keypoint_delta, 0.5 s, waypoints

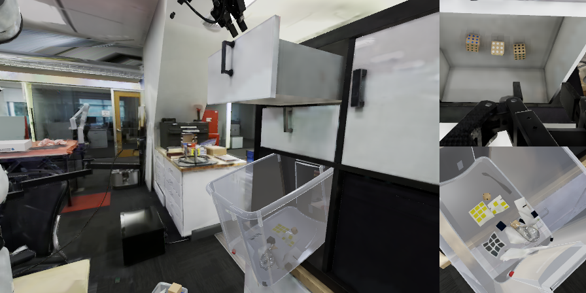R 54 -269 649, 56 77 32, -49 0 87, 44. Camera 521, 0 15 99, 100 -2 0

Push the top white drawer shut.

R394575460520474512526476505
